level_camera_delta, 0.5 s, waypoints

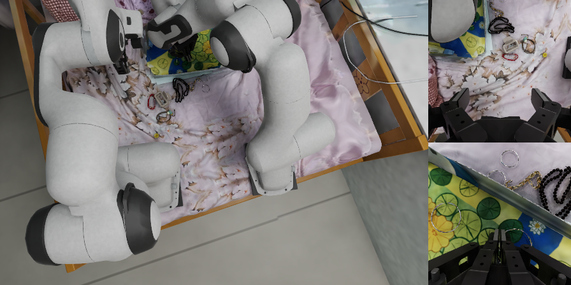R -108 1174 540, 20 94 -29, -81 0 -59, 2. L -270 875 402, -2 100 -1, 12 -1 -99, 85. Camera 1214, 0 99 16, 100 0 0

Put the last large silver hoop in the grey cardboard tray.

R490502502501500500499
